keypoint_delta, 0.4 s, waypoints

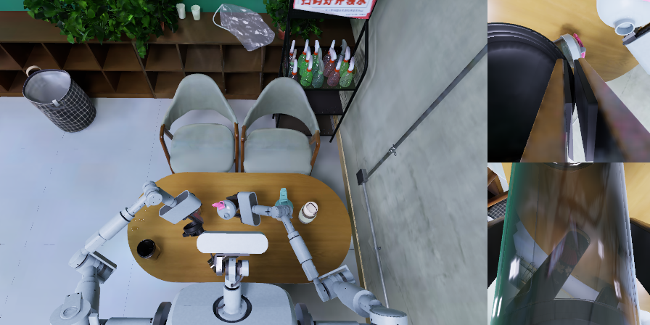R -57 1391 472, -64 69 33, 18 55 -82, 81. L -191 1262 359, 52 84 -17, 80 -41 43, 4. Camera 1526, 0 89 46, 100 0 0

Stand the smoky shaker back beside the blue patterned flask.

R434527506503509475423403527 L500500500496502498504498502
